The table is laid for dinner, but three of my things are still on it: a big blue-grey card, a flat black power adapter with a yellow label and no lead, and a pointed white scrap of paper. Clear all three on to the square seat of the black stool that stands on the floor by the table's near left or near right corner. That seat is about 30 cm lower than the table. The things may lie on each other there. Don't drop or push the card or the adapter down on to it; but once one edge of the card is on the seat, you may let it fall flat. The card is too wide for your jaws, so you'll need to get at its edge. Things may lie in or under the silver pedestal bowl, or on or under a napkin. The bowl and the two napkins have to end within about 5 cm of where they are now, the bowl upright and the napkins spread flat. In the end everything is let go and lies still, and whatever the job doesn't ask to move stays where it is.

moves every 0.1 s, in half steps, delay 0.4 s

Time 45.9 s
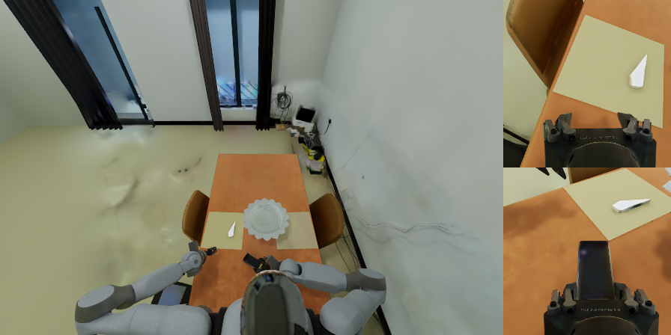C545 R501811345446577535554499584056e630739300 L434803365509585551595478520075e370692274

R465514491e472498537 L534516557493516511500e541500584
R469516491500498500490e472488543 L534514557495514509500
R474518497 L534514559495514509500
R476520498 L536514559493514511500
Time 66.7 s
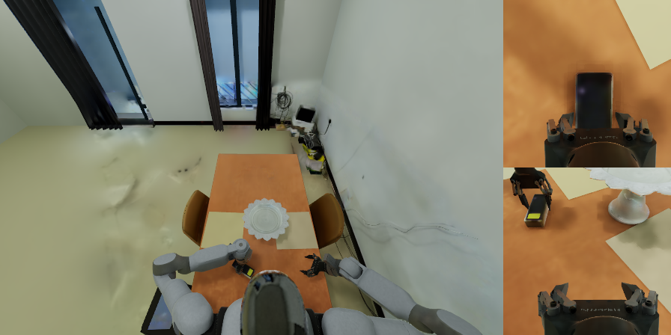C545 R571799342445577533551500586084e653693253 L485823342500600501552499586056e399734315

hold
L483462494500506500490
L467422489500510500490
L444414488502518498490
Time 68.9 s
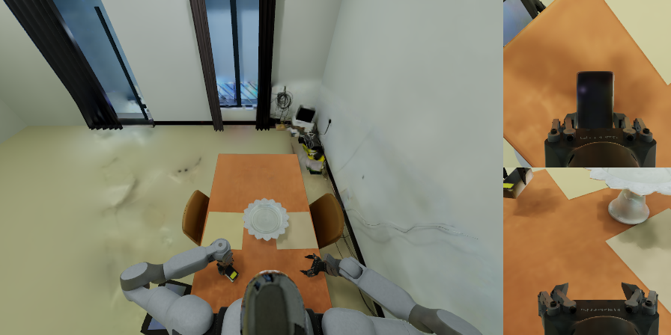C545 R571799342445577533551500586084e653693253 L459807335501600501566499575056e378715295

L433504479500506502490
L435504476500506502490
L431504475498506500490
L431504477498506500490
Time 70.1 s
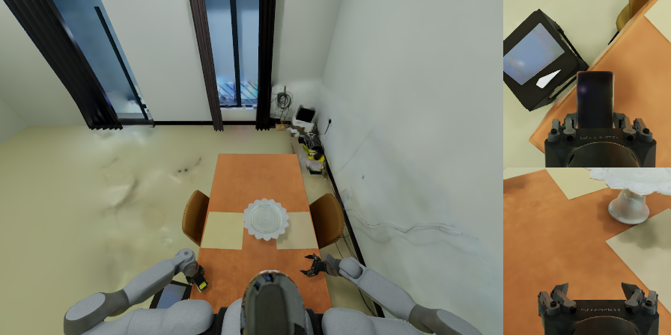C545 R571799342445577533551500586084e653693253 L420808324501600501575498566056e369687263

L424506480
L428514479500504502490
L427524475498506500490
L429526473496506500490
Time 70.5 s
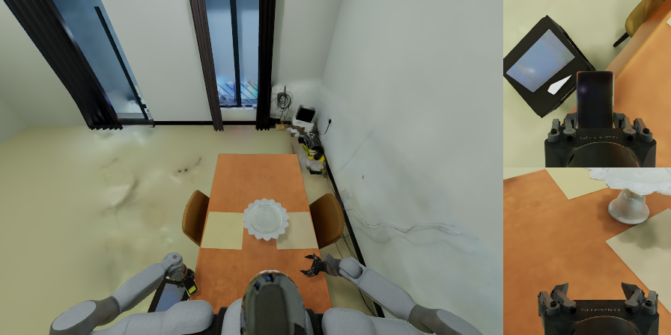C545 R571799342445577533551500586084e653693253 L407808320502600501578498562056e370678256

L432534479498506502490
L437544478498504502490
L441546476498504502490
L448552479498506502490e495510529
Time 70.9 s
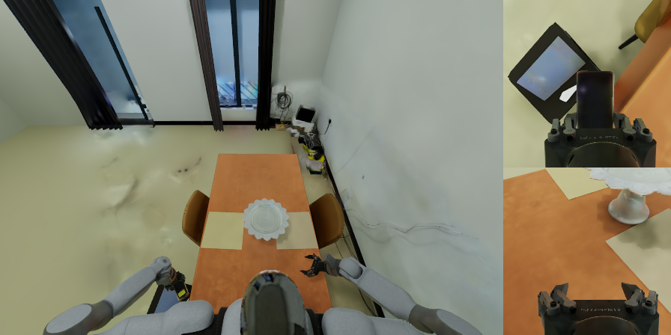C545 R571799342445577533551500586084e653693253 L393811317502600501581498558056e371673254

L454560481498506502490e493520535
L458562484498506500490
L460564486498504500490
L460568484496504502490
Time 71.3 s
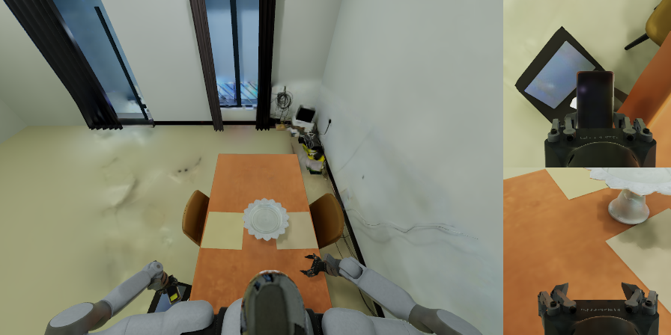C545 R571799342445577533551500586084e653693253 L381821313501600501584498554056e371675257

L466566485498504502490
L466566485498504502490
L464568484498506502490
L466566485498506502490
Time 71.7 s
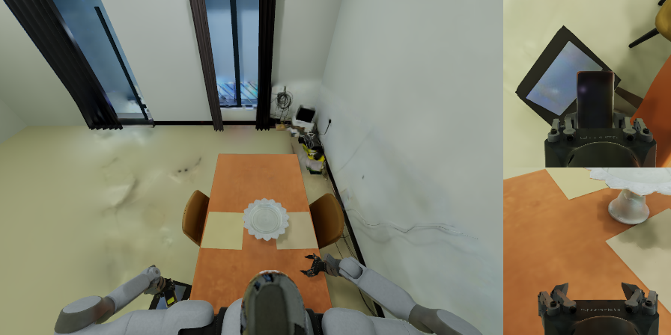C545 R571799342445577533551500586084e653693253 L375834311502600501587498550056e370681263

L464564484498504502490
L462566486498504502490
L462566484498506502490
L462566484498506504490
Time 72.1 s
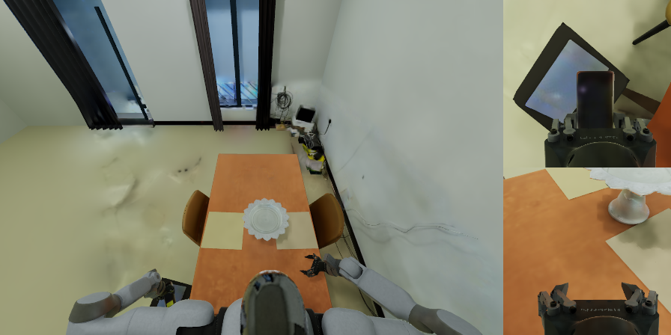C545 R571799342445577533551500586084e653693253 L371846311502600501588498547056e369690268

L460568482498504504490
L462566484498504502490
L460564484498506502490
L458564484498506504490
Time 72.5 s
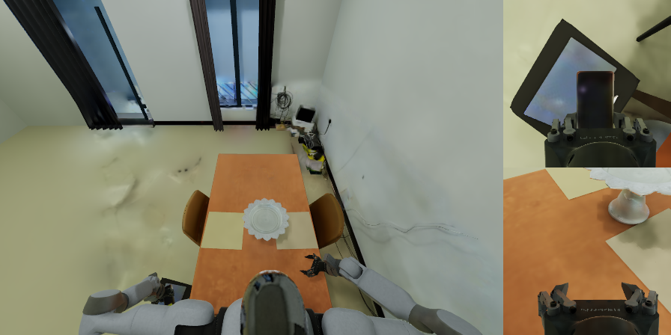C545 R571799342445577533551500586084e653693253 L366861309502600501591498542056e370702273

L458564482498506504490e519566506
L460564484498506502490e524572504
L458566486498504502490
L459558488
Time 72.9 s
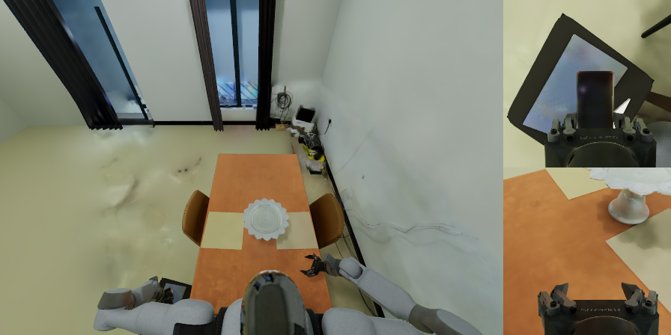C545 R571799342445577533551500586084e653693253 L361875308502600502592497539056e373715277

L458558486498504504490
L458564482496506504490
L464554486499502506490
L467540487499500506490
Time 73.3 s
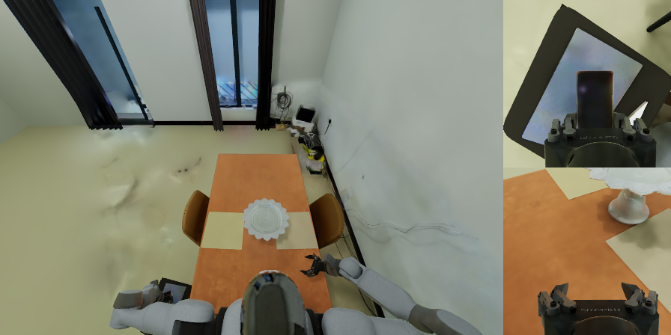C545 R571799342445577533551500586084e653693253 L358887307503600501594497535056e378728279

L471518489498500504530
L479504490498500504530
L481496492498500504526
L493500491498500502509
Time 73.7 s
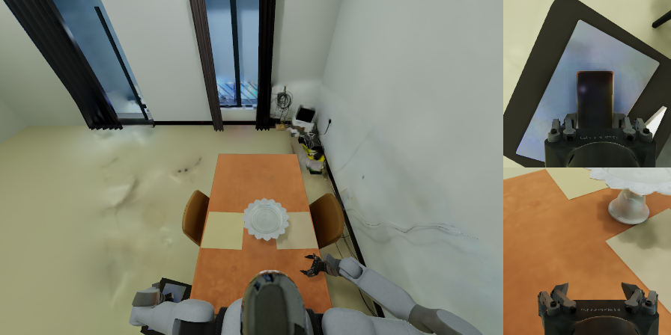C545 R571799342445577533551500586084e653693253 L354900306503600501594497533056e387742282

L497502492
L497500492
L497500494
L499500494
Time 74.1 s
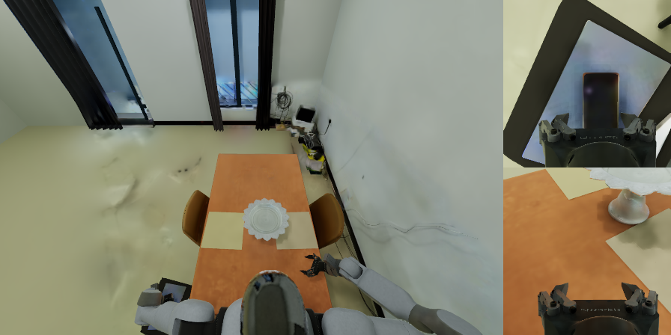C545 R571799342445577533551500586084e653693253 L352900305501600501594498533084e390745282

L502462496
L506424497
L517408504
L539414510501502494500
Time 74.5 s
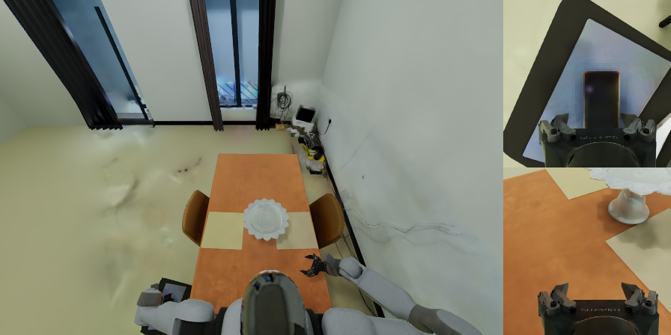C545 R571799342445577533551500586084e653693253 L352901305501600501594499533084e387741281

L541414510501502494500
L529410507
L523448506
L521486506
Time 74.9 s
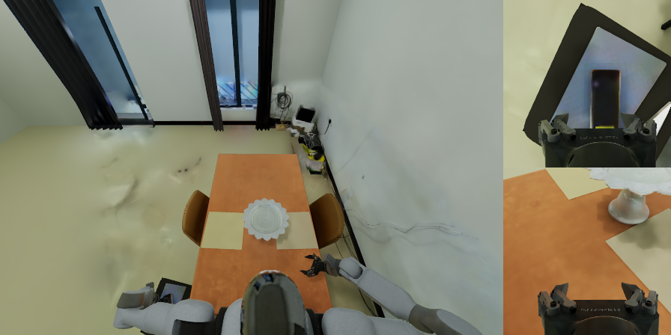C545 R571799342445577533551500586084e653693253 L349885303499600500594501533084e378727278

L515502505
L502500504
L502500504
L502500504
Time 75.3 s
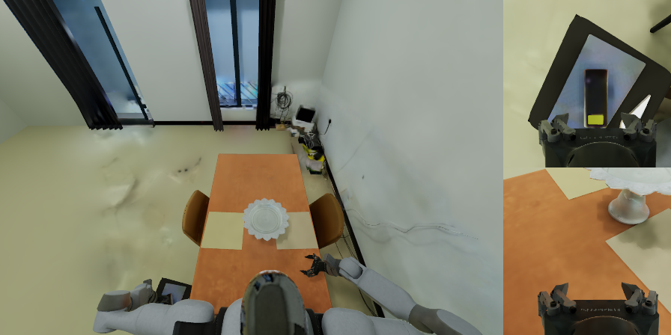C545 R571799342445577533551500586084e653693253 L353872304500600500594500533084e372712275

hold
hold
hold
hold
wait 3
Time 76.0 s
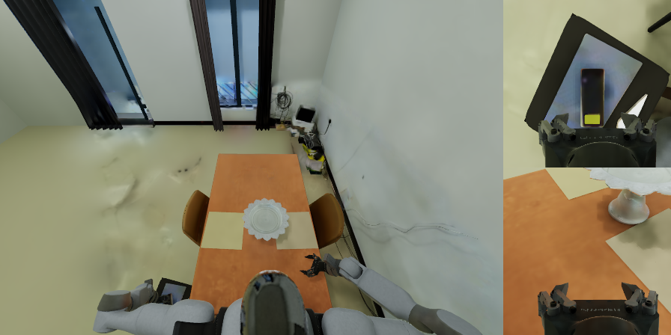C545 R571799342445577533551500586084e653693253 L354872304501600501595499533084e372712275

hold
hold
hold
hold
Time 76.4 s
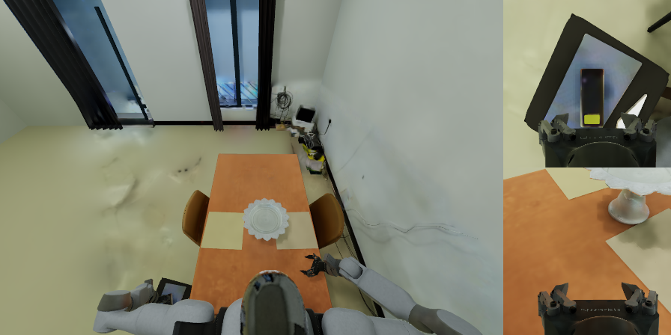C545 R571799342445577533551500586084e653693253 L354872304501600501595499533084e372712275

hold
hold
hold
hold
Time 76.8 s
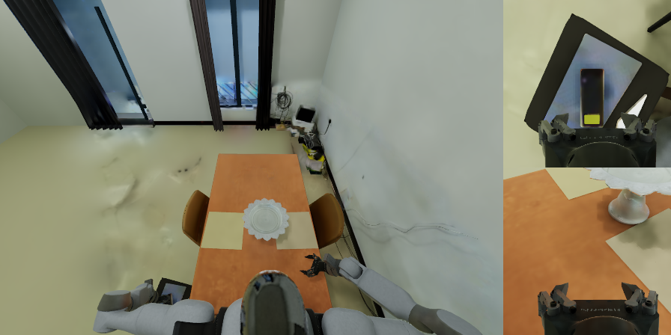C545 R571799342445577533551500586084e653693253 L354872304501600501595499533084e372712275

done
